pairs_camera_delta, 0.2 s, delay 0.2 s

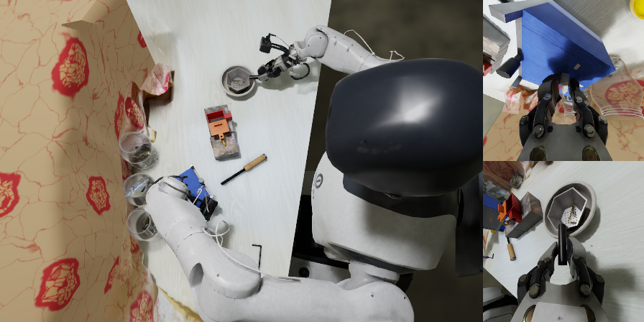R 75 -327 1281, -79 39 47, 8 -69 72, 17. L -203 116 1074, -6 8 99, -46 88 -10, 15. Camera 1206, 0 -27 -96

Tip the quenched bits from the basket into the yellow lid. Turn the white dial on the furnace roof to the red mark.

R: rotation rx=-0.1 ry=+0.0 rz=+0.0 grip=-17 | L: position x=+0 y=-2 z=+0 rotation rx=-1.3 ry=+3.4 rz=+21.5 grip=-5
